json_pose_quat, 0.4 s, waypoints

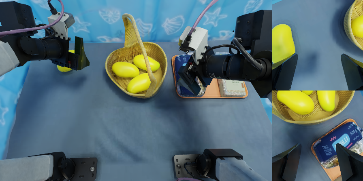R 274 -162 163, 48 55 -69, 83 -55 14, 69. L 371 207 114, 58 -39 -71, -44 -89 12, 86. Camera 50 1 558, 39 -2 -92, -3 -100 1
{"right": {"position": [0.274, -0.162, 0.163], "rotation": [0.129, -0.796, -0.458, -0.375], "gripper": 0.069}, "left": {"position": [0.371, 0.207, 0.114], "rotation": [0.142, 0.906, -0.188, 0.350], "gripper": 0.086}}

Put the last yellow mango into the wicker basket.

{"right": {"gripper": 0.070}, "left": {"position": [0.397, 0.277, 0.095], "rotation": [0.081, 0.923, -0.191, 0.325], "gripper": 0.087}}
